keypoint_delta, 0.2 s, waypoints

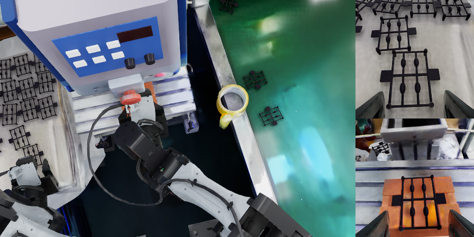R -92 936 273, -22 53 82, 97 3 25, 57. L -395 1127 157, -26 54 80, 95 0 31, 57. Camera 1212, 0 97 25, 100 0 0

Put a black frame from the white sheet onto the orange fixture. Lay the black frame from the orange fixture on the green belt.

R503508499502505496493505496 L500500498490503497499501497
